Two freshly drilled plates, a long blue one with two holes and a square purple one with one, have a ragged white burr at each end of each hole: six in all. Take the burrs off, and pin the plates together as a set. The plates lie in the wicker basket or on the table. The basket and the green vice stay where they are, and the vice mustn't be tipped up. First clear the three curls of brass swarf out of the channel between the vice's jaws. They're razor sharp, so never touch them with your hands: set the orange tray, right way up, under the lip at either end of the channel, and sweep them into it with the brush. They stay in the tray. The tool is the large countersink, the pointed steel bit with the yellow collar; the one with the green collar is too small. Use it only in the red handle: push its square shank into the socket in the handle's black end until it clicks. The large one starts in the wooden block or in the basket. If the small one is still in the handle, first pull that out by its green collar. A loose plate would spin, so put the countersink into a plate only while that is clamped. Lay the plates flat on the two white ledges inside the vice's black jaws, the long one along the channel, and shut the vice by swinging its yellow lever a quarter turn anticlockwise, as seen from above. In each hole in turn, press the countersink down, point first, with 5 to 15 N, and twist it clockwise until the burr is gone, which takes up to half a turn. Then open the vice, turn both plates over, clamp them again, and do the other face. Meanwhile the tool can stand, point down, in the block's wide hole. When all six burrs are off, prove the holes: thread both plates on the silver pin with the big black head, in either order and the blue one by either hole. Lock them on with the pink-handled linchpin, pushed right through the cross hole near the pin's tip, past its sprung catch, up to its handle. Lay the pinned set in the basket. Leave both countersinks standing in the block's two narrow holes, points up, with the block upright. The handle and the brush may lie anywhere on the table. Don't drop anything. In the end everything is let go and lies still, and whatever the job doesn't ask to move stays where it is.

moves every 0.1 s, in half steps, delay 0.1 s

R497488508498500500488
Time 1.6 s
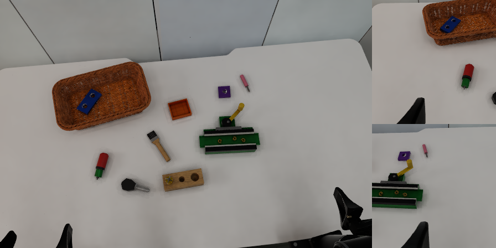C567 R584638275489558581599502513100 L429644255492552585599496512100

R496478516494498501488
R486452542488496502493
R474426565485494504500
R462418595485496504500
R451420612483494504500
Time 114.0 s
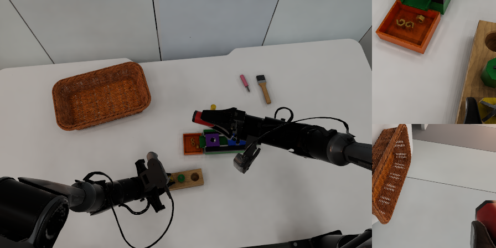C567 R508644314406513532483402492026 L488701290564571531544499410019

hold
L500494500
L500488500
L500468500
L500448502
L498440502
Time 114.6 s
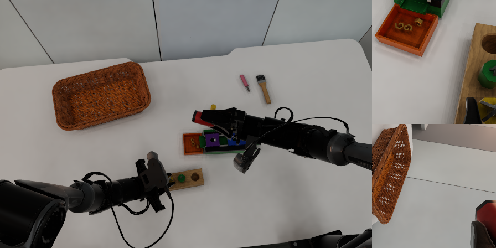C567 R508644314406513532483402492026 L488698290564570530543499410019

L495442503
L482462526499484504490
L467480548499472506490
L435494587498444512490
L408496616498422514490
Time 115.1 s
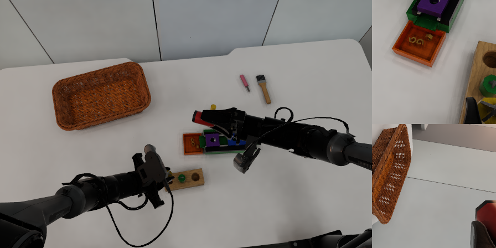C567 R508644314406513532483402492026 L487691293562571534548500412020

L377496622488402512490
L360496611480392509490
L366502575467390501490
L376504545459390492490
L412506509454402481490
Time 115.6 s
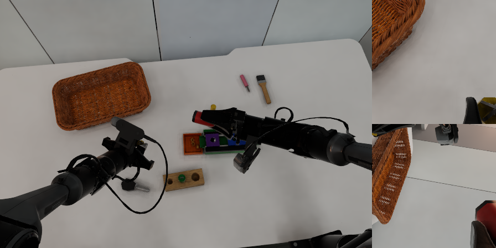C567 R508644314406513532483402492026 L462692315522581554594497467020

L451502493461430478490
L475502480456432469490
L514488472450434452490
L543476466443430435490
L583452470445440419490
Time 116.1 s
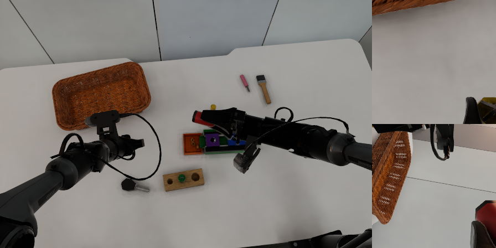C567 R508644314406513532483402492026 L458692313517592536594473523020

L612426478449448410490
L626394494459462405490
L631372505468472402490
L619352517481482406490
L610338522489488407490
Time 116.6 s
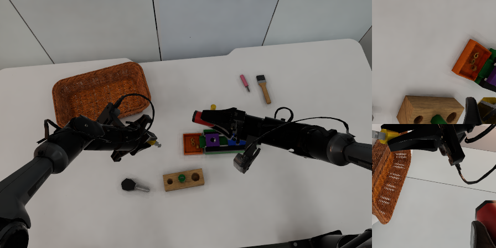C567 R508644314406513532483402492026 L480674314560576524553439559020

L587336525496492417490
L571336525501496421490
L546372517504500442490
L529406506506502460490
L514444498505504479490
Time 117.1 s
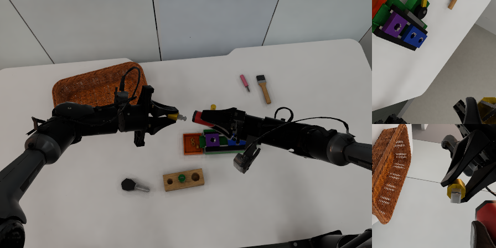C567 R508644314406513532483402492026 L492652320584546529519425563020

L509464493504504486490
L507470493503504490490
L507472493503504492490
L505474493503504492490
L505474493503504492490
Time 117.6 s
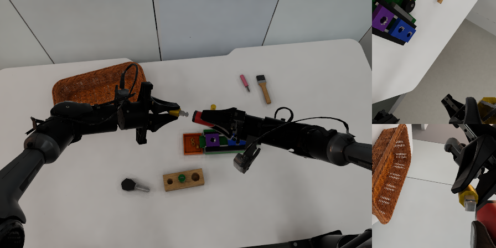C567 R508644314406513532483402492026 L492649321586542529516424563020

L505476493503504492490
L503484496
L502492498
hold
hold
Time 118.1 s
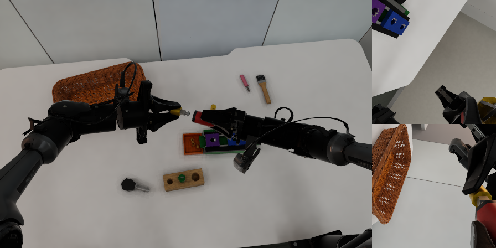C567 R508644314406513532483402492026 L493646320588539528514423562020

hold
L502500498
L504500499
L509500495498498498490
L513502494
L511504494
L511510494
L505512497
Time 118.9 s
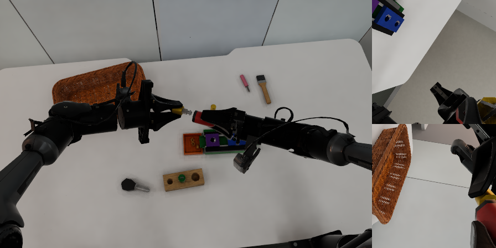C567 R508644314406513532483402492026 L495645319589536529512422561020

L502512498
L500512498
L500512498
L500510498
L500506498
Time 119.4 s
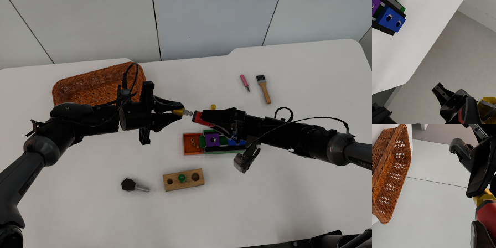C567 R508644314406513532483402492026 L495646319588537529512422562020

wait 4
L502500500
hold
L504500499
L506500499
L508500497
L508500497
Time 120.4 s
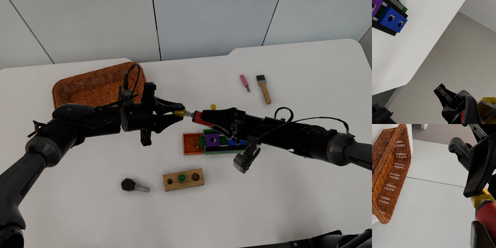C567 R508644314406513532483402492026 L496646319588538529513423562020

L513500496
L517500494498498498490
L519498493
L524496491
L521496493
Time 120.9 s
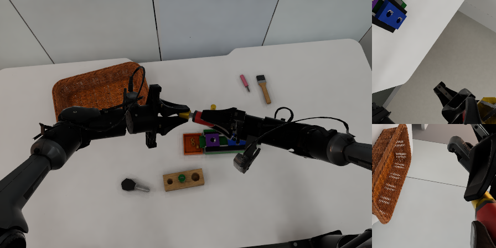C567 R508644314406513532483402492026 L499646317588537529512423563020

L519496495
L519496493
L517496492
R499498496 L516496490
R499498496 L514496490
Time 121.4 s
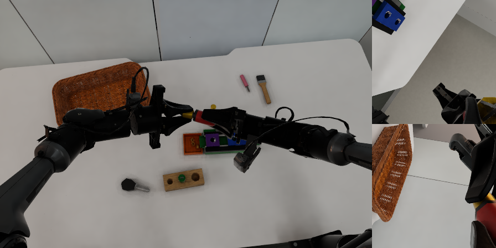C567 R508645315406514532483402493026 L501646317587538531511423563020

R499500496 L511496494
L509496493
L509496493
L509498493
L507498495
L507498495
L507498495
L507498495
L507498495
L505498495
L505498495
L505498497
L505498497
L505498497
L505498497
L505498497
L505498497
L505498497
L505498497
L503498496
L503500496
L505498497500502500521
L505498497500502500521
L502498498500502500517
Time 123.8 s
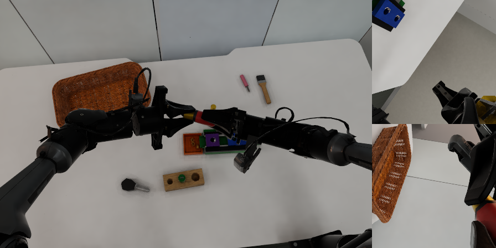C567 R508644314406513531484402492026 L503646316588537529512423563030

R505502509 L481502517502494502500
R506502511 L472504526504490503500
R507502509 L476506523501492504500
R505502509 L484506516501494504500
R505502507 L484504510501496504500
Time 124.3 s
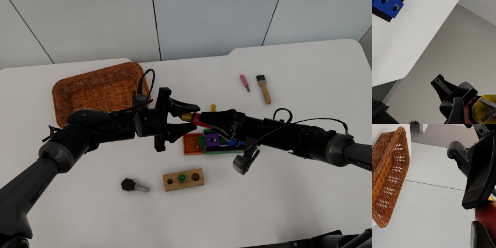C567 R507644313406513530484402492026 L503645316589536528512423563039

R505502507 L481504503
R503502505 L464496497500496502500
R501502504 L449488491
L441490477497498506500
L444496466497502508500
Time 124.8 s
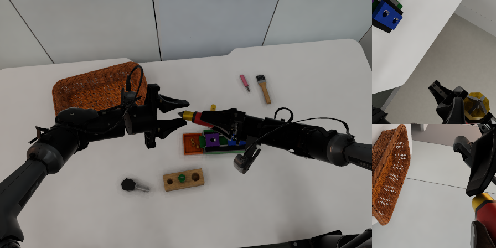C567 R508644314406513531484402492026 L495643317587538533510422562039

R499508520501506494490 L466502467495504505500
R498514538504512488490 L485506476495504503500
R503534579507528469490 L491546464495506521500
R508554614507540453490 L489584448494508544500
R518570628501548439490 L471626433502508571500
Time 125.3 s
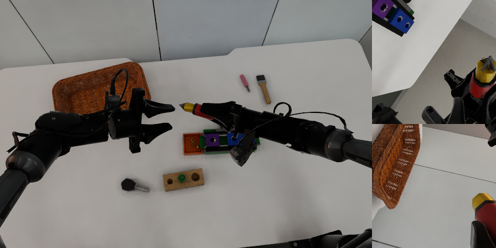C567 R508647322411521540473404491026 L489645313584544532517424562039

R524578623495550435490 L454648429511510591500
R532584598484544433490 L435632444532514598500
R535586576475540434490 L425608461548518600500
R536588544467534435490 L438558485570526587500
R534588517461528436490 L458518500582534575500
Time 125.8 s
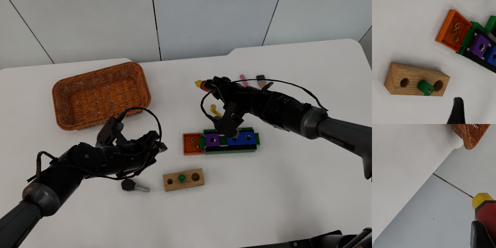C567 R515664345450562561431429515026 L478670300544582538570443542039

R527586482450518438490 L502476500591548554500
R522584457442512441490 L539446494595560538500
R513578425431504445490 L580428465592572520500
R506570404427498449490 L606420439586580506500
R500554389426488455490 L614426412568580494500
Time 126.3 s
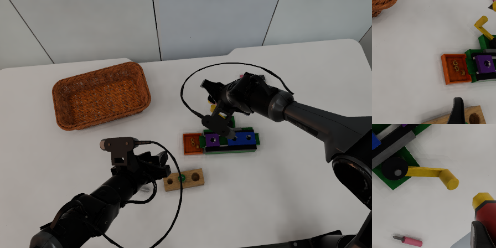C567 R520677340483591538414468540026 L483664297543563565589457483039

R495542380425484461490 L611434393554576488500
R496526404443486474490 L577456412534554487500
R498516431460488482490 L550472437520536489500
R500508462479492491490 L525486465509518493500
R499504480489494494490 L513494480505510497500
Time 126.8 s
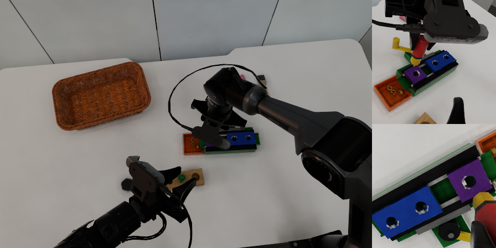C567 R519683324501600500409500541026 L499654283571541558571465438039

R498504486495496495490 L508498487502506498500
R498504488494496497490 L503500490
R500504488494496497490 L503500490
R500504488494496497490 L503500490
R499504490 L503500492
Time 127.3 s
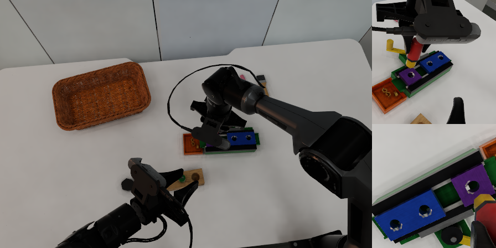C567 R519683323502600497408503540026 L500653282572540557569466436039

R499502494 L503498494
hold
hold
hold
hold
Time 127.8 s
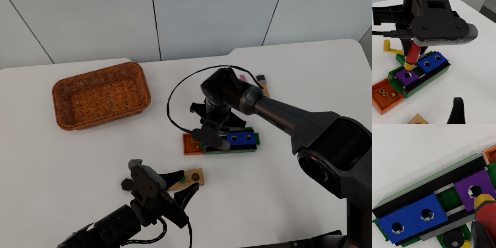C567 R519684322503600496408504539026 L501653281573539556568465436039

R500504500
R500506500
R500512500
R500518502
R500524502
R500528502
R502530502
R504532501
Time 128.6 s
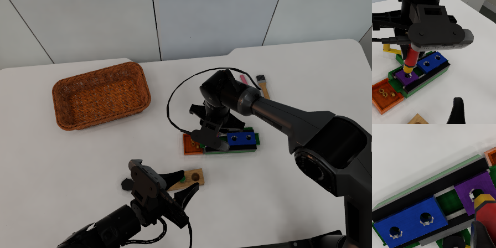C567 R519687322503600496408504539026 L501653281573539556568465436039

R504530501
R504528503
R504520503
R504516503
R506516501
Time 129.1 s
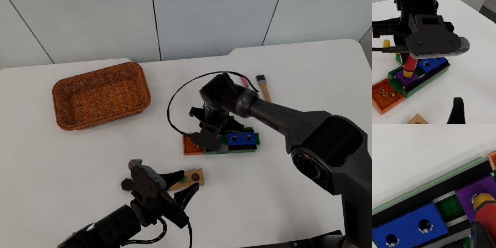C567 R519690322503600496408504539026 L501653281573539556568465436039

R506516501
R506516501
R506516501
R506514499500510500490
R504514499498520500490
R504514499498560502490
R504512499498596502490
R504512499497630504490
R503512496497646504490
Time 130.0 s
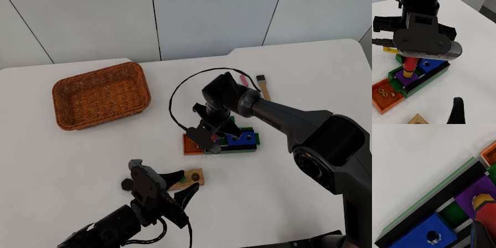C567 R519690321501600495431504572026 L501653281573539556568465436039

R501510496497652504490
R499508496495656503490
R498508498495656505490
R498510498497658506490
R496510497497656506490
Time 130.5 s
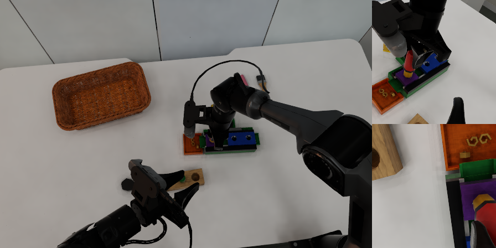C567 R519690321497600496518504598026 L501653281573539556568465436039

R494510497497656504490
R496508499497652504490
R496508499497648504490
R496510501499644504490
R496510501499642504490
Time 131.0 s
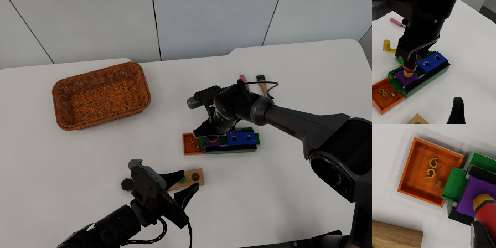C567 R518690320495600500594505533026 L501653281573539556568465436039

R496508501500640502490
R496510501500638502490
R497510504500638502490
R497510504500638502490
R499510504500620502490
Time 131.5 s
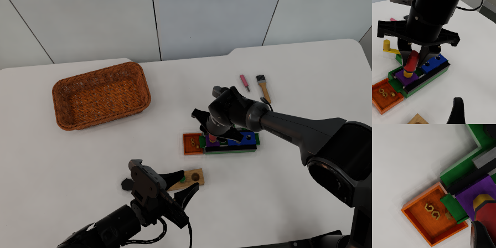C567 R518690320498600505574505433026 L501653281573539556568465436039

R500510502498602500490
R500508502498564500490
R500508502498536498490
R500502502500514498490
R500494502
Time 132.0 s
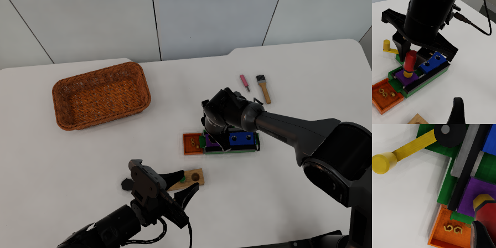C567 R518690321500600505536504407026 L501653281573539556568465436039

R500476500
R500458502
R502452502501490496490
R503446505503480496490
R505456509503448496490
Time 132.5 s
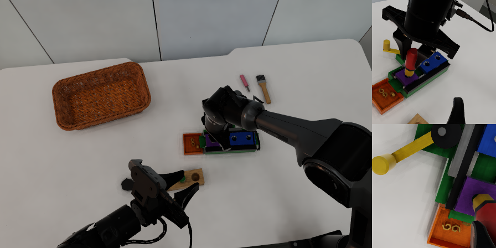C567 R518688320501600504538503408026 L501653281573539556568465436039

R508468513503422494490
R512476516501398492490
R516478516501386490490
R518480517501380490490
R516480514499380492490
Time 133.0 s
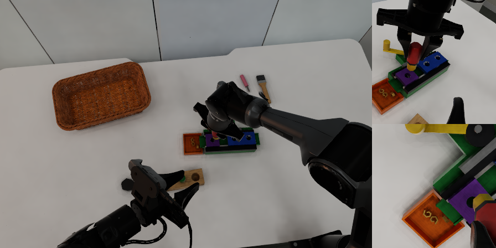C567 R520686322503600504584499446026 L501653281573539556568465436039

R516482512499378492490
R519482509499378492490
R519482507499378494490
R520484505497380493490
R522486501495380493490
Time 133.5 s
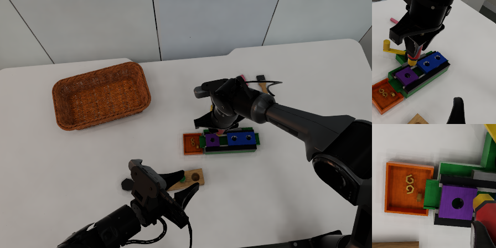C567 R522685323504600504596495528026 L501653281573539556568465436039

R522486499495378493490
R522486499495378495490
R523486497495378495490
R525486498494380497490
R527486496494380497490
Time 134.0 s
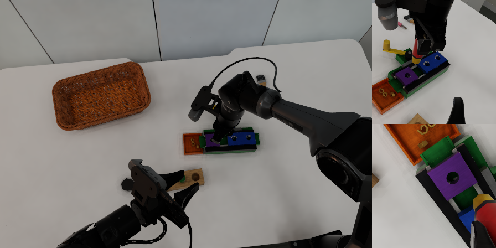C567 R527686323503600502533497594026 L501653281573539556568465436039

R527486496494378499490
R529486494494378499490
R529486494494378499490
R531486494494380501490
R529486496494386501490
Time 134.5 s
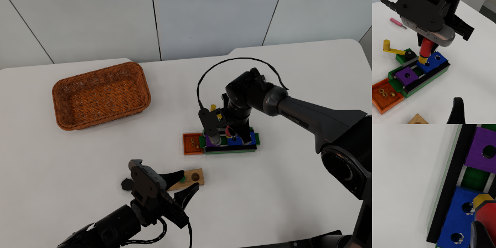C567 R531686322502600499458502591026 L501653281573539556568465436039

R529486496492394501490
R523484497494424501490
R517484496496450501490
R510484497498478502490
R507486497500492500490
